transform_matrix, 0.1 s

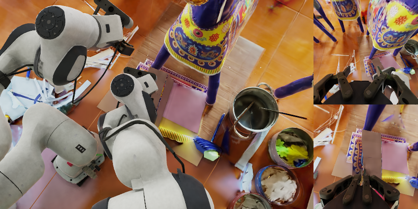R 283 137 126, 20 4 -98, 39 -92 4, 9. L 349 250 397, 49 0 -87, -4 -100 -3, 88. Camera 65 -127 1190, 22 18 -96, 62 -78 0
right matrix: 0.901 0.387 0.199 0.283 0.386 -0.921 0.042 0.137 0.199 0.039 -0.979 0.126; gripper: 0.009
left matrix: 0.873 -0.036 0.487 0.349 -0.044 -0.999 0.004 0.250 0.486 -0.025 -0.873 0.397; gripper: 0.088

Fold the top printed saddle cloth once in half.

right matrix: 0.905 0.388 0.176 0.283 0.381 -0.922 0.069 0.170 0.189 0.004 -0.982 0.089; gripper: 0.000
